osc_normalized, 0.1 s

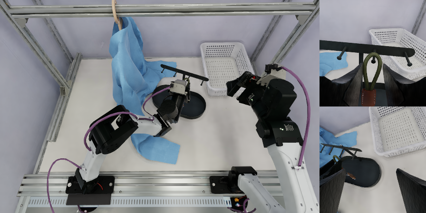R 303 -290 307, 96 3 -28, -7 -93 -35, 84. L 403 -107 199, 92 -33 22, -36 -93 11, 33. Camera -109 -2 855, 51 1 -86, 0 -100 -1

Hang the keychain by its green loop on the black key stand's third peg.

[0.000, 0.000, 0.000, 0.000, 0.000, 0.000, -1.00, 0.033, -0.016, 0.004, 0.002, -0.001, 0.011, 0.38]
